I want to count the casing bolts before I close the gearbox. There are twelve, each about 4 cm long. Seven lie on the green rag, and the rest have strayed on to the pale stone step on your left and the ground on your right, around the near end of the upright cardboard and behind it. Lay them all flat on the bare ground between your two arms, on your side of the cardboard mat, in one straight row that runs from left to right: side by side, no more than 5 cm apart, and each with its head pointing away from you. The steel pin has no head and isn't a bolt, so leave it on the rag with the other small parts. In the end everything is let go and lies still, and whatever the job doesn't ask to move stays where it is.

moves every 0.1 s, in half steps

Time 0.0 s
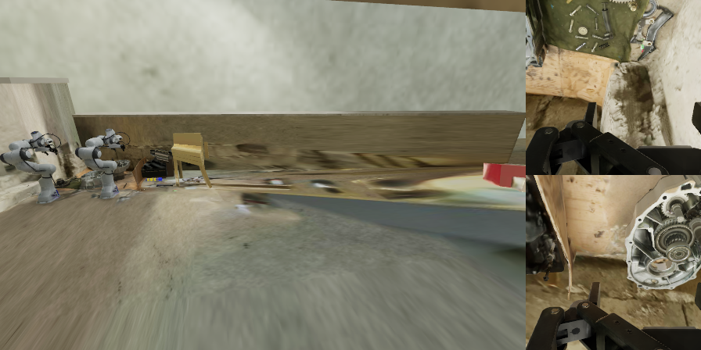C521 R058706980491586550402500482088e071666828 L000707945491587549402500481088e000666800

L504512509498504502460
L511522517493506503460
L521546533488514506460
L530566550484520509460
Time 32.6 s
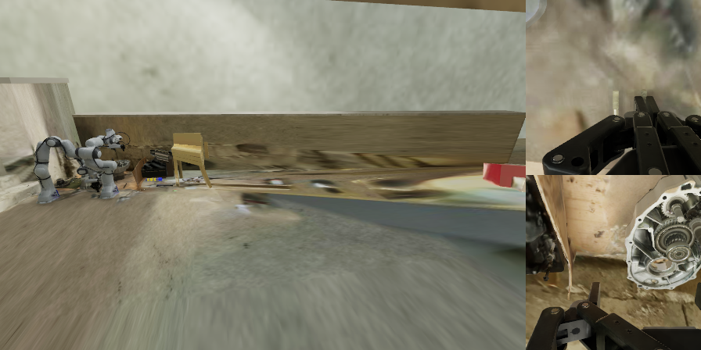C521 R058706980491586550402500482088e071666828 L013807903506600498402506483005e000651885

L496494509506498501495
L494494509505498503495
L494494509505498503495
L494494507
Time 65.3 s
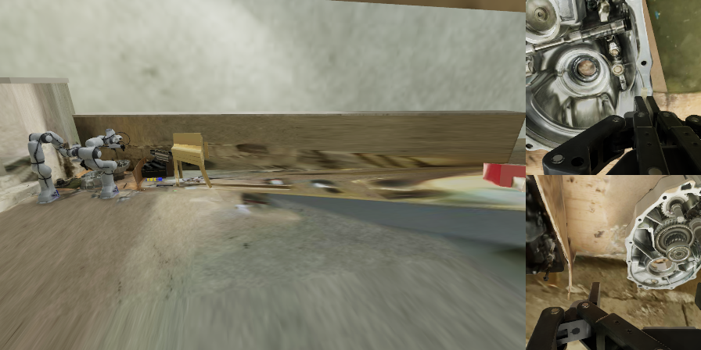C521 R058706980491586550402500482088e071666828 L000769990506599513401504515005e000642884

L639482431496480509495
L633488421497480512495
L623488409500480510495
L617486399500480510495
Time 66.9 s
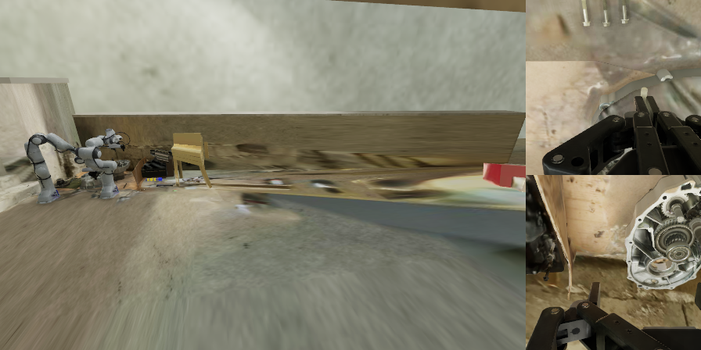C521 R058706980491586550402500482088e071666828 L001778921497599513401498489005e000640869

L491602395508486500495
L487602401508488500495
L486590417506490499495
L487578429506490499495
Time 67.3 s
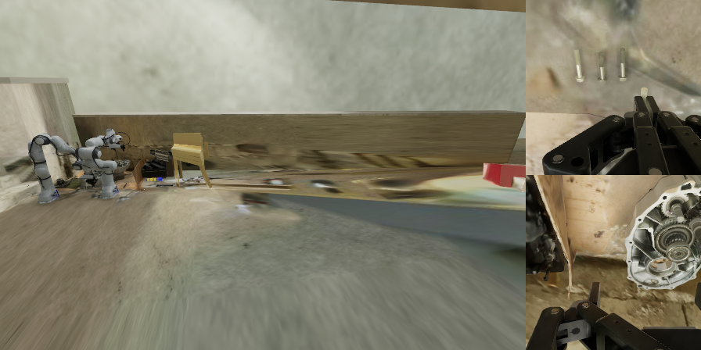C521 R058706980491586550402500482088e071666828 L001793906497599514401499485005e000642873

L487566456506492499495
L489556477506494499495
L490546492504496499495
L491536504504496499495
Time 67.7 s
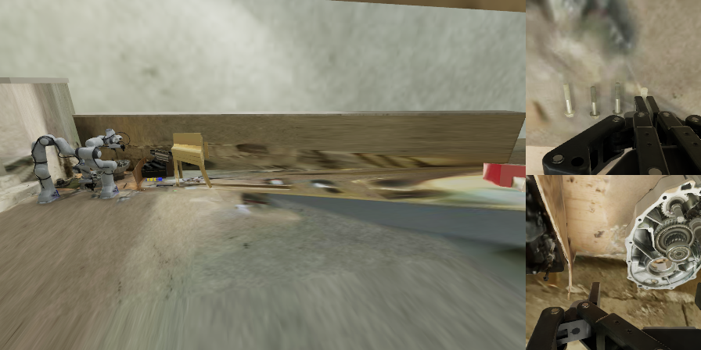C521 R058706980491586550402500482088e071666828 L000802901497599514401500483005e000645878

L494526509506496499495
L496520509506496499495
L498512508506498499495
L499508506506498499495
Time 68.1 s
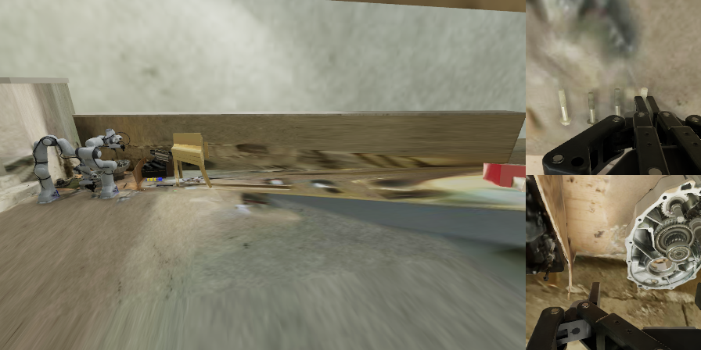C521 R058706980491586550402500482088e071666828 L000806901497599514401500483005e000647880

L497502505506498499495
L494500507506498499495
L494498507506498499495
L494498507506498499495
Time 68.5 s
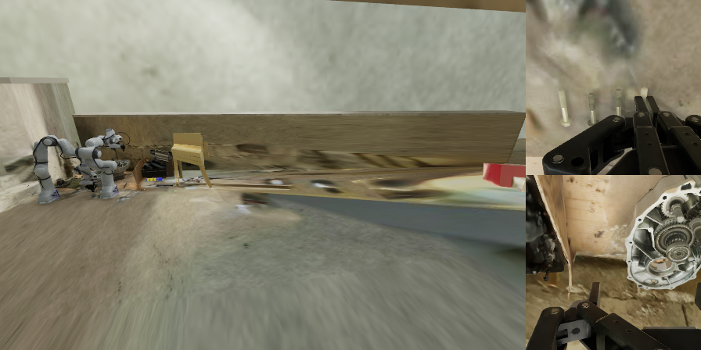C521 R058706980491586550402500482088e071666828 L000806901497599515401500483005e000647881

L495498505506498501495
L496496501
L498496502
L497496503
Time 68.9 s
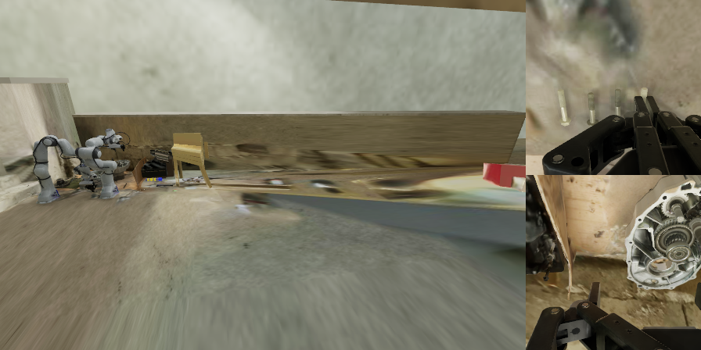C521 R058706980491586550402500482088e071666828 L000806901497599516402500482005e000647880

L497496505
L495496505
L497496503
L498496502
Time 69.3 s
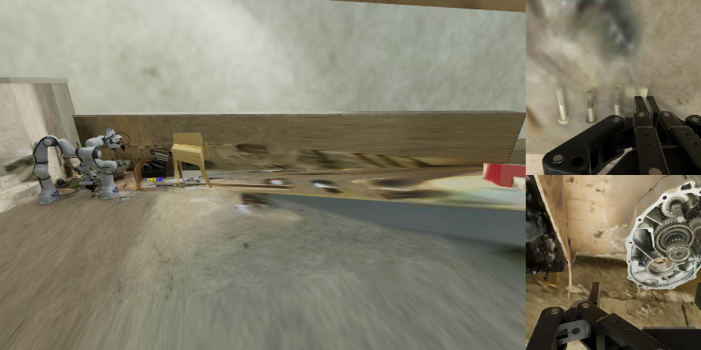C521 R058706980491586550402500482088e071666828 L000806902497599516402500482005e000647880

L498496500
L500496500
L500496500
L500496500
L500496500
L498496498
L498496498
hold
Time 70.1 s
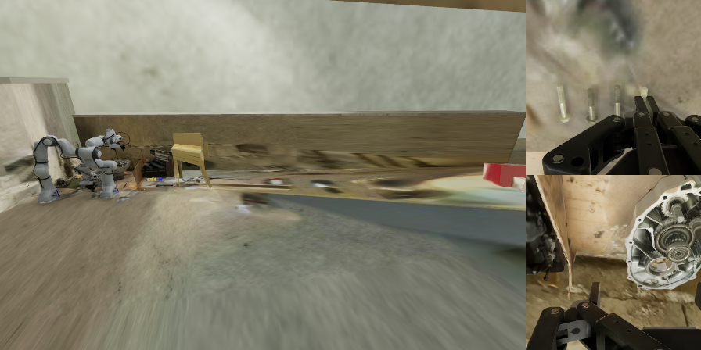C521 R058706980491586550402500482088e071666828 L000806902497599517402500482005e000647880

hold
L497500497
L497500497
L497502497
L497502497
L497502497500498500514
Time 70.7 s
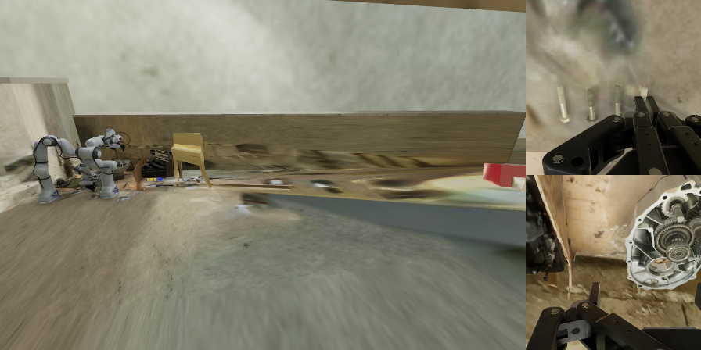C521 R058706980491586550402500482088e071666828 L000806902496598517402500482005e000647880

L498502500500498500512
L500500500500500498512
hold
L500484500
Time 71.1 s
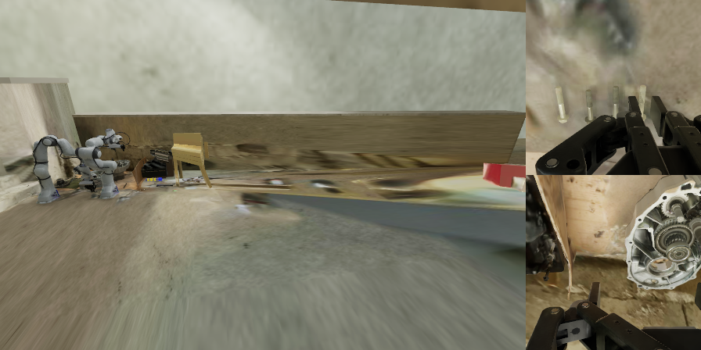C521 R058706980491586550402500482088e071666828 L000806902496598517402500482017e000647880

L500468500
L498436508
L492408517498502502500
L472384553497506503500
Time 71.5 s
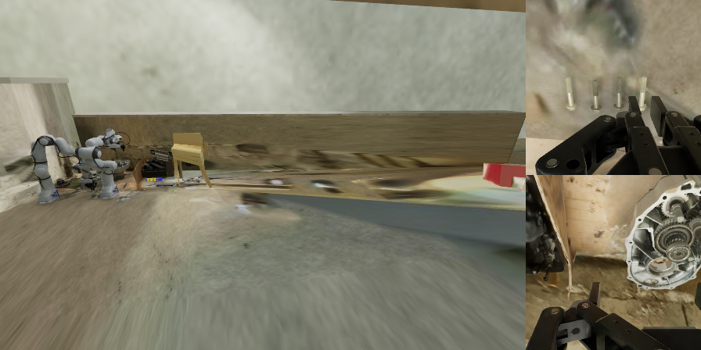C521 R058706980491586550402500482088e071666828 L001798902496599517402499481017e000644875

L452370586497512503500
L433368606495514503500
L424372612494514501500
L415386612492514500500
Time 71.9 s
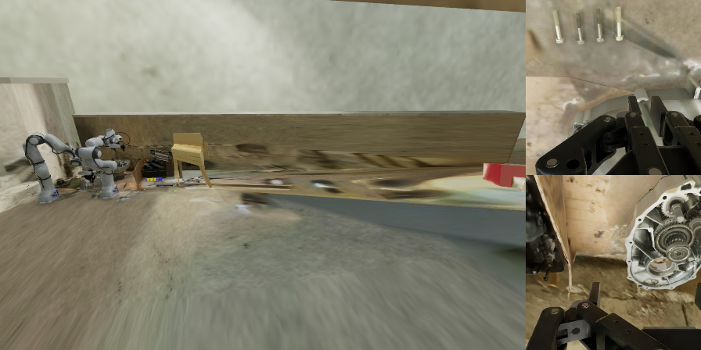C521 R058706980491586550402500482088e071666828 L000779918494598516401497487017e000639864

L413400612490514500500
L407426614488516499500
L404448618488516499500
L401470623486516499500
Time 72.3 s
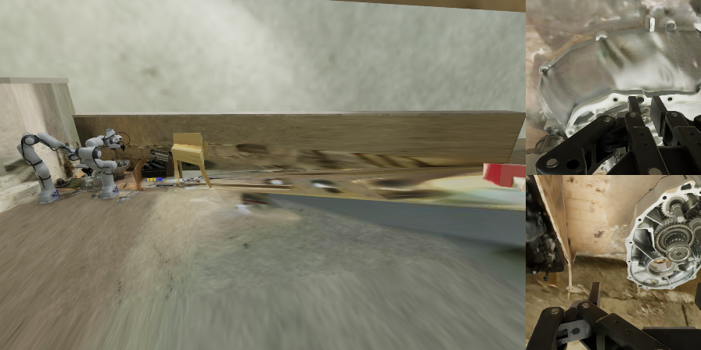C521 R058706980491586550402500482088e071666828 L000767936494599514400495493017e000638859

L400482627486516497500
L397492629486516497500
L395498628486516497500
L391506627486516499500
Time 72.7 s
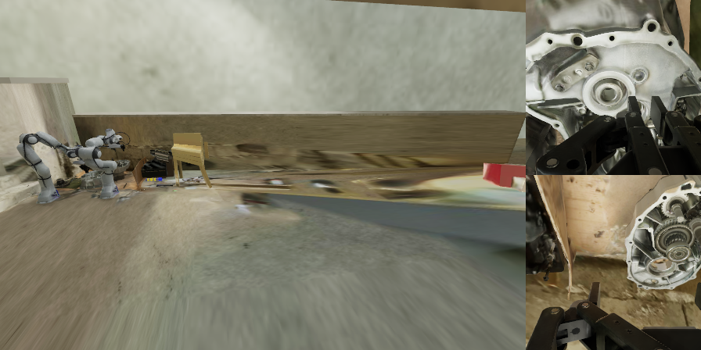C521 R058706980491586550402500482088e071666828 L000764953495599511400495500017e000638861

L389514629486516499500
L385520630486516499500
L380524631486516497500
L374528630486516497500
